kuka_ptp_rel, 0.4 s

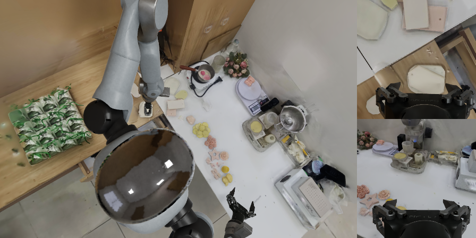R joints -121 73 71 134 20 -31 -37, 301 -348 154, 79 20 -58, 26 -97 1, 102. L joints 123 60 -25 -130 -122 11 -15, 206 303 37, -7 6 -100, -59 -81 -1, 99. Camera -5 -4 1174, 26 12 -96, 78 -61 14

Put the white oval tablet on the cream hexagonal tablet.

L: PTP_REL {A1 -7.07, A2 -0.48, A3 12.59, A4 -1.60, A5 23.93, A6 -5.44, A7 7.43}
L: GRIP(72.1)
